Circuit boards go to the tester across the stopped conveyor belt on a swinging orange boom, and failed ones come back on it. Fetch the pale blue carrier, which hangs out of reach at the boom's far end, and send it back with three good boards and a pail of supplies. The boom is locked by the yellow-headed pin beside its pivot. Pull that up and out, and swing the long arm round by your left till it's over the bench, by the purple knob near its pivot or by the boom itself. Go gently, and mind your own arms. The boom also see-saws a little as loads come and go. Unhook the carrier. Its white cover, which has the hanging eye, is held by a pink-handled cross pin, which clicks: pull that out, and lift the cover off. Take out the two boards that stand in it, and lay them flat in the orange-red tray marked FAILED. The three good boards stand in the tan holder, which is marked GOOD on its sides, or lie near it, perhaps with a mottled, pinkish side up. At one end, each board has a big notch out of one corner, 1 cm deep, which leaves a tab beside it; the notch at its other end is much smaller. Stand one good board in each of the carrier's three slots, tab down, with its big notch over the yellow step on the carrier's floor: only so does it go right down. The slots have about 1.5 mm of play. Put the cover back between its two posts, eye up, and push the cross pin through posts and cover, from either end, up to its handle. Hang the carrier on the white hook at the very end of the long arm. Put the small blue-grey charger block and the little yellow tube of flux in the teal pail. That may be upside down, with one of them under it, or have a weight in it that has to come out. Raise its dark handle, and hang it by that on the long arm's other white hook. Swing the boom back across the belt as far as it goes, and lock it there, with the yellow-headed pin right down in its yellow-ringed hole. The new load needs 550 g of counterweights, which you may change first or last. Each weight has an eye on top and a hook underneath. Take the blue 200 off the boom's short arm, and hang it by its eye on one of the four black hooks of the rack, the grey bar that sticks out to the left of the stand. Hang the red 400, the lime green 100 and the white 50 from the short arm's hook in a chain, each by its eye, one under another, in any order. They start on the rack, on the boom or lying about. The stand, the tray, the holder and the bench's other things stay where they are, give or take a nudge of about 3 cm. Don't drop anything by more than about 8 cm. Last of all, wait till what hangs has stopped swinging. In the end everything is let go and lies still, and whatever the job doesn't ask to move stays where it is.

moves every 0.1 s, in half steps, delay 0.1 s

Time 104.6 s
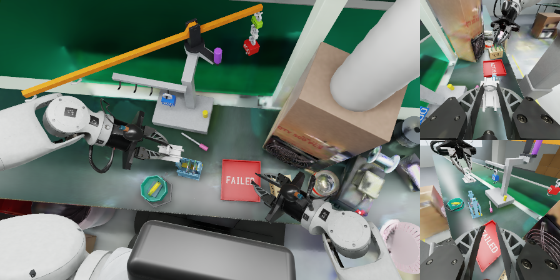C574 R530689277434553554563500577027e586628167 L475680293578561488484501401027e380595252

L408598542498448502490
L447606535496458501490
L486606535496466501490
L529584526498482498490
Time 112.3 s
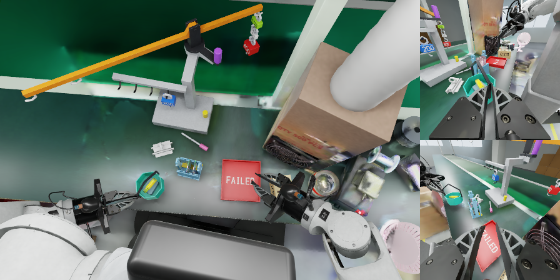C574 R530689277434553554563500577027e586628167 L451702266589535529531500405007e379602239

hold
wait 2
L495486517500496500495
L487474533500492500495
L477458557500486500495
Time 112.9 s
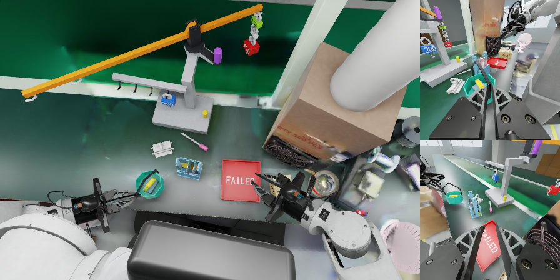C574 R530689277434553554563500577027e586628167 L451700268588535531533500406007e379599241

L470444572500480500495
L462432586500476500495
L455428591500472500495
L445424597502468502495
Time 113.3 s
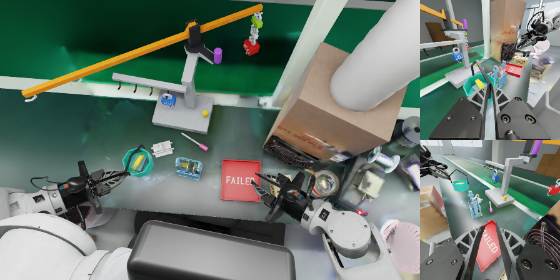C574 R530689277434553554563500577027e586628167 L444689282582535545548498412007e379588248

L438412614506462499495e504422489
L430412615506460501495
L430420601504460501495
L422434580502458502495
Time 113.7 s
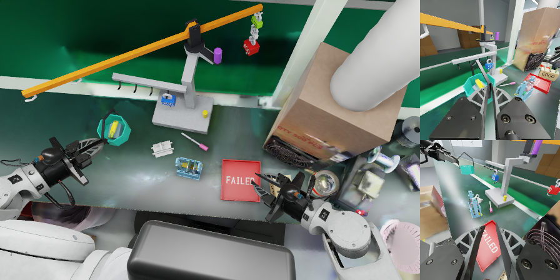C574 R530689277434553554563500577027e586628167 L433675301569535563568499427007e380575248

L418442569502456502495
L427458547502460500495
L436468531502466500495e503476469
L475476519500480500495e500484465
